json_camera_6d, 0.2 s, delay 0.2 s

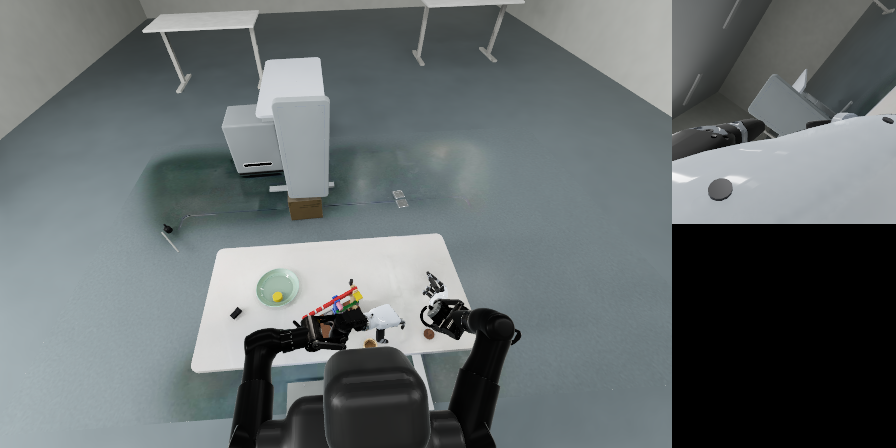R 378 201 1168, -10 -84 53, 59 38 71, 30, tips -27 116 186, -32 170 207, -38 125 157, -59 130 148, -79 136 140. L 205 391 1023, 39 78 48, 80 -55 24, 63, tips 9 100 196, 9 196 201, 23 127 151, 45 133 146, 66 138 140. Camera 1238, -2 -65 -76
{"right": {"position": [0.378, 0.201, 1.168], "rotation": [0.801, -0.388, -0.456, 0.590, 0.380, 0.712], "gripper": 0.030, "thumb": [-0.027, 0.116, 0.186], "index": [-0.032, 0.170, 0.207], "middle": [-0.038, 0.125, 0.157], "ring": [-0.059, 0.130, 0.148], "little": [-0.079, 0.136, 0.140]}, "left": {"position": [0.205, 0.391, 1.023], "rotation": [-0.455, -0.288, 0.842, 0.799, -0.550, 0.244], "gripper": 0.063, "thumb": [0.009, 0.100, 0.196], "index": [0.009, 0.196, 0.201], "middle": [0.023, 0.127, 0.151], "ring": [0.045, 0.133, 0.146], "little": [0.066, 0.138, 0.140]}}

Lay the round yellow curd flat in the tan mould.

{"right": {"position": [0.378, 0.201, 1.168], "rotation": [0.801, -0.388, -0.456, 0.590, 0.379, 0.713], "gripper": 0.034, "thumb": [-0.026, 0.117, 0.185], "index": [-0.032, 0.170, 0.207], "middle": [-0.038, 0.125, 0.157], "ring": [-0.059, 0.130, 0.148], "little": [-0.079, 0.136, 0.140]}, "left": {"position": [0.127, 0.241, 1.070], "rotation": [-0.762, -0.261, 0.593, 0.540, -0.762, 0.357], "gripper": 0.061, "thumb": [0.009, 0.100, 0.196], "index": [0.009, 0.196, 0.201], "middle": [0.023, 0.127, 0.151], "ring": [0.045, 0.133, 0.146], "little": [0.066, 0.138, 0.140]}}
